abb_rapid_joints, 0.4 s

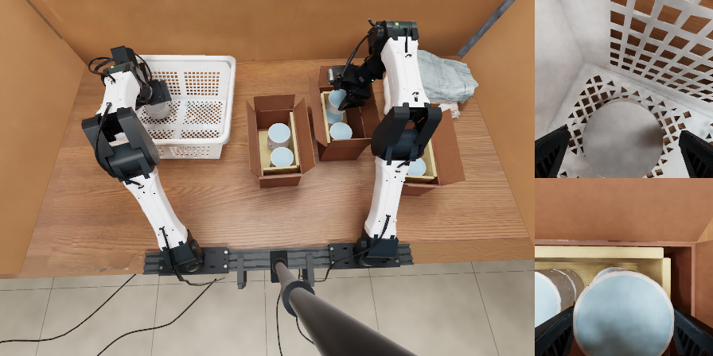R joints -4 142 143 -91 -24 -95, 476 -212 128, 3 39 -92, 100 2 4, 72. L joints 18 135 114 -44 0 -1, 534 417 63, 40 13 -91, 31 -95 0, 90. Camera -27 33 790, 34 -1 -94, -3 -100 0
T_ROB_R: MoveAbsJ [-3.5,141.9,143.0,-90.9,-23.5,-95.3], vmax, fine, tool0;
T_ROB_R: g_MoveTo 71.6;
T_ROB_L: MoveAbsJ [17.9,135.4,114.2,-44.0,-0.4,-0.5], vmax, fine, tool0;
T_ROB_L: g_MoveTo 89.9;

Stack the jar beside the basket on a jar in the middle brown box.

T_ROB_R: MoveAbsJ [-3.4,143.8,141.3,-90.2,-23.4,-95.7], vmax, fine, tool0;
T_ROB_R: g_MoveTo 30.5;
T_ROB_L: MoveAbsJ [18.1,136.9,112.0,-43.1,0.1,-0.5], vmax, fine, tool0;
T_ROB_L: g_MoveTo 91.0;
